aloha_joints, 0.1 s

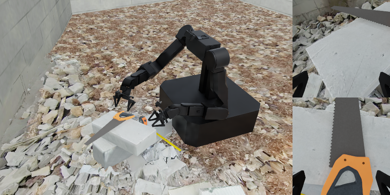R joints -49 1 45 -62 -36 -2 65, 588 65 341, 41 38 -83, 62 -79 -6, 99. L joints -4 -12 -4 106 -6 -3 -32, 441 238 309, 94 2 -35, -10 -95 -31, 99. Camera 891 1434 1375, -27 -78 -56, -95 33 0
[-0.070, -0.207, -0.075, 1.845, -0.110, -0.048, -0.557, 0.99, -0.861, 0.010, 0.788, -1.079, -0.636, -0.040, 1.136, 0.99]

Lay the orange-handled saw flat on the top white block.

[-0.070, -0.207, -0.075, 1.845, -0.110, -0.048, -0.557, 0.99, -0.817, 0.054, 0.777, -1.262, -0.634, -0.097, 1.213, 1.00]
